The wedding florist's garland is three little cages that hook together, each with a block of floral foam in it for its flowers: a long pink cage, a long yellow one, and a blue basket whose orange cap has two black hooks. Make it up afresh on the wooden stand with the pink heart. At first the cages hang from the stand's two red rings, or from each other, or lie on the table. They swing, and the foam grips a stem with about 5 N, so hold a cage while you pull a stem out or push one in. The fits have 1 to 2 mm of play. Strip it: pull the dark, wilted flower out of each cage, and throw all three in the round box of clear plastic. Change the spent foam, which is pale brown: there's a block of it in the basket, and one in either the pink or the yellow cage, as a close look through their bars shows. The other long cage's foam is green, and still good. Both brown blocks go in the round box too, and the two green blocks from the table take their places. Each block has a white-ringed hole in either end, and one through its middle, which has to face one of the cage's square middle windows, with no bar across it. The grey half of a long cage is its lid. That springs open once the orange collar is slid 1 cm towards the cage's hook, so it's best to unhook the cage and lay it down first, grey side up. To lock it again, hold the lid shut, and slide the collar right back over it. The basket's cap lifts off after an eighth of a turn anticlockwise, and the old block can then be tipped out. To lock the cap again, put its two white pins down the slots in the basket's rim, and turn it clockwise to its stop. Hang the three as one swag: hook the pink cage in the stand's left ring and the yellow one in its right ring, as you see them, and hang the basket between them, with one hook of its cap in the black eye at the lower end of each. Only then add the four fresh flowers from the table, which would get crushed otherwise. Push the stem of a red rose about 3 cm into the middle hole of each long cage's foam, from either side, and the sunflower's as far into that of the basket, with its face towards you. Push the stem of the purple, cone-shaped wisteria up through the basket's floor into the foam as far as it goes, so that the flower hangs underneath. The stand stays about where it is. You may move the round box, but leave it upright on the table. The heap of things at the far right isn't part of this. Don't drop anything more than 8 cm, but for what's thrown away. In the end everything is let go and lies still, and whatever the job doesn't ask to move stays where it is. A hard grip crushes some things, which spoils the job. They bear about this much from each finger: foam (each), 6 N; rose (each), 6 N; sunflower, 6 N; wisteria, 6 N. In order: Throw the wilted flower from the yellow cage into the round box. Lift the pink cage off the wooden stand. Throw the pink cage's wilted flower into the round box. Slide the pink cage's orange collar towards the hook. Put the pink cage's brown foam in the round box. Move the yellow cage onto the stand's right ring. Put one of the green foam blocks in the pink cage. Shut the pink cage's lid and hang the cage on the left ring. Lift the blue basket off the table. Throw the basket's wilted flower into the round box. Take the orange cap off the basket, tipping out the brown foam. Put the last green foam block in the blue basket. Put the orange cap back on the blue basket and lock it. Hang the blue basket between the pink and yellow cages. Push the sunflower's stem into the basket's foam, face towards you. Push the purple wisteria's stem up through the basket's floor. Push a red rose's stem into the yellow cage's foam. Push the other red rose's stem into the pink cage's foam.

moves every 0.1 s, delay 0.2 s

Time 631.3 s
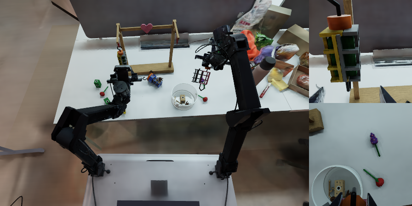C561 R568657385496590543598512482025 L462665393492500600600501508057

L496495501
L499496500
L500498500
L500497500
L500497500
